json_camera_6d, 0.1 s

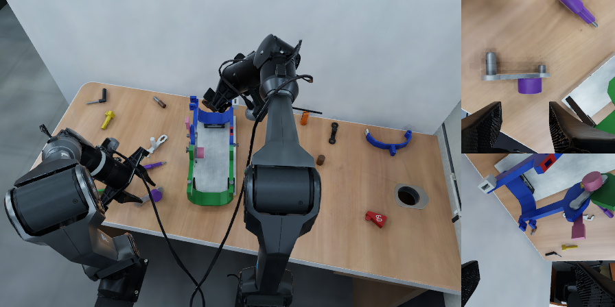R -24 -145 792, -46 9 88, -55 75 -36, 90. L -209 88 841, 48 44 75, 57 -82 12, 45. Camera 807, 1 -57 -82
{"right": {"position": [-0.024, -0.145, 0.792], "rotation": [0.696, 0.650, 0.304, -0.547, 0.755, -0.362], "gripper": 0.090}, "left": {"position": [-0.209, 0.088, 0.841], "rotation": [-0.668, -0.371, 0.646, 0.566, -0.816, 0.118], "gripper": 0.045}}

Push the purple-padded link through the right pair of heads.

{"right": {"position": [-0.023, -0.145, 0.792], "rotation": [0.697, 0.649, 0.305, -0.545, 0.756, -0.361], "gripper": 0.091}, "left": {"position": [-0.209, 0.088, 0.841], "rotation": [-0.667, -0.372, 0.645, 0.567, -0.815, 0.117], "gripper": 0.045}}
